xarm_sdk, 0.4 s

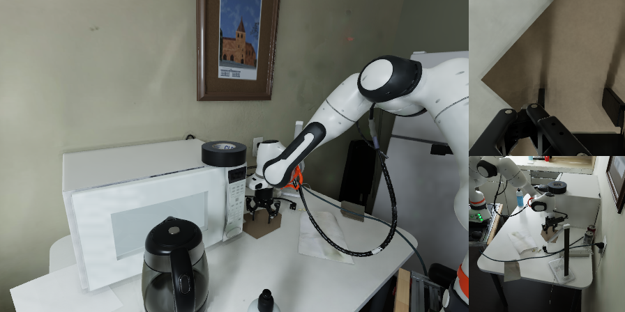R 599 -203 10, 2 -3 -100, -93 -37 -1, 64. Camera 191 545 551, 58 -76 -30, -79 -61 4
arm.set_servo_cartesian([599.3, -203.0, 10.5, -179.3, -1.9, -68.1])
arm.set_gripper_position(615)

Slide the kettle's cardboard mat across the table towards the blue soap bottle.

arm.set_servo_cartesian([603.6, -208.8, 38.6, -179.0, -1.7, -80.6])
arm.set_gripper_position(538)
